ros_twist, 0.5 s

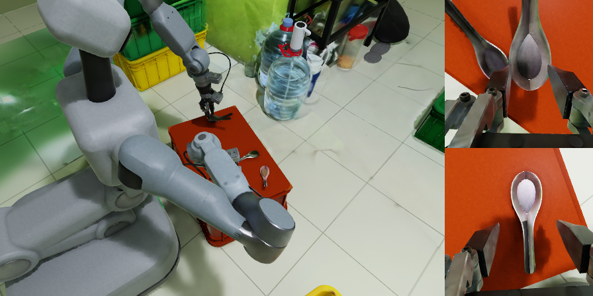R 274 -193 312, 21 -10 -97, -47 -88 0, 58. L 430 181 325, 8 -14 -99, -85 -53 1, 35. Camera -52 -659 1318, 33 51 -79, 84 -55 0

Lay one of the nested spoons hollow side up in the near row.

right_twist: {linear: {x: 0.000, y: 0.000, z: 0.000}, angular: {x: 0.00, y: 0.00, z: 0.00}}
right_gripper: {position: 0.058}
left_twist: {linear: {x: -0.026, y: -0.032, z: -0.004}, angular: {x: -0.01, y: -0.01, z: -1.10}}
left_gripper: {position: 0.028}
